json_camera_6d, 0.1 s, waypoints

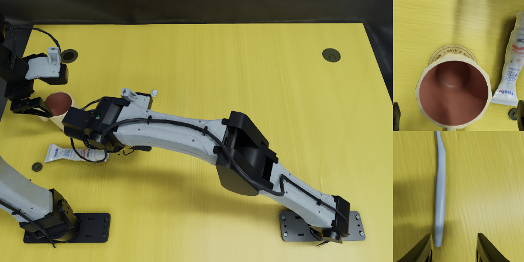R -143 4 724, 10 -5 99, 98 15 -9, 38. L -360 -85 677, 27 42 87, 15 87 -47, 97. Camera 720, 0 -43 -90
{"right": {"position": [-0.143, 0.004, 0.724], "rotation": [0.146, -0.987, -0.069, 0.984, 0.152, -0.093], "gripper": 0.038}, "left": {"position": [-0.360, -0.085, 0.677], "rotation": [0.952, -0.255, -0.171, 0.149, 0.871, -0.469], "gripper": 0.097}}

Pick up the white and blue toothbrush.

{"right": {"position": [-0.142, 0.003, 0.724], "rotation": [0.150, -0.986, -0.073, 0.984, 0.156, -0.090], "gripper": 0.037}, "left": {"position": [-0.364, -0.097, 0.664], "rotation": [0.957, -0.247, -0.154, 0.156, 0.883, -0.443], "gripper": 0.098}}
